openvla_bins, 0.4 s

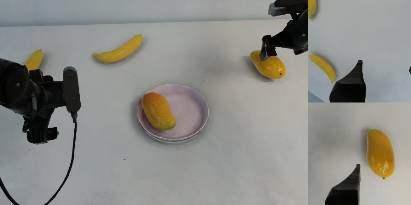R 334 -132 686, -5 30 95, 98 -18 10, 91. L -224 25 565, -3 26 97, 17 95 -25, 80. Camera 564, -4 -62 -78

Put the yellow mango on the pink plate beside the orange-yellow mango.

127 136 155 127 129 130 232 128 128 128 128 128 128 204
